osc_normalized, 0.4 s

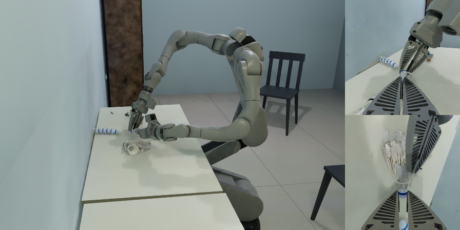R 587 -69 54, 41 39 -83, 66 50 56, 20. L 558 -1 70, 47 -82 -32, -88 -48 -5, 2. Camera 543 1784 816, -10 -93 -34, -99 10 0

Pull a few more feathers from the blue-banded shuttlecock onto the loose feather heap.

[0.003, 0.002, 0.003, 0.000, 0.000, 0.000, 1.00, -0.139, 0.215, 0.079, -0.001, -0.004, 0.001, 0.99]
